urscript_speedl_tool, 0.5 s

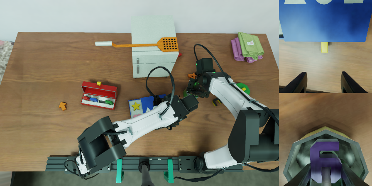R 290 732 279, 10 97 20, 93 -2 -37, 31. L 110 699 112, -2 100 -1, 99 2 15, 39. Camera 794, 1 94 34, 100 -1 0

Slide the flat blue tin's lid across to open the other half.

speedl(in_tool([0.011, -0.002, -0.022, 0.01, 0.03, 0.00]), a=5) # right
rq_move(138) # right
speedl(in_tool([-0.001, -0.007, 0.082, 0.02, -0.02, -0.03]), a=5) # left
rq_move(142) # left
